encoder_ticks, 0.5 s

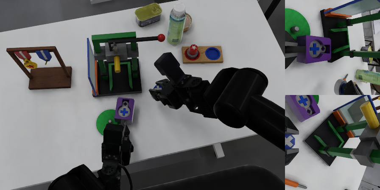R joints -28 -35 47 -102 -47 50 -7, 482 -70 111, 51 44 -74, 66 -75 0, 26. L joints -13 36 -66 -101 48 8 43, 386 58 51, 79 -22 -57, -27 -96 0, 12. Camera 136 32 900, 39 -6 -92, -16 -99 0
1732,1648,2585,892,1512,2621,1966,26,1905,2453,1299,897,2590,2138,2539,12

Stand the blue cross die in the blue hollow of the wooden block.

1781,1642,2504,918,1511,2615,1943,0,1905,2453,1299,897,2590,2138,2539,0
